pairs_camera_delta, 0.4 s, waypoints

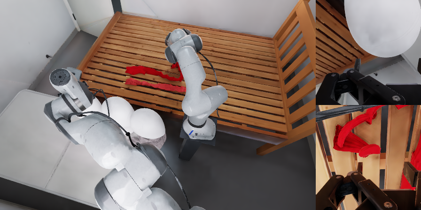R 164 -423 1590, -19 45 87, -30 82 -49, 65. L -455 -66 921, -30 11 95, -80 52 -31, 87. Camera 1290, 0 -51 -86

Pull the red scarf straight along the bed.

R: position x=-9 y=+7 z=+18 rotation rx=+3.3 ry=-6.6 rz=-24.4 grip=+15 | L: position x=+0 y=+0 z=+0 grip=-1
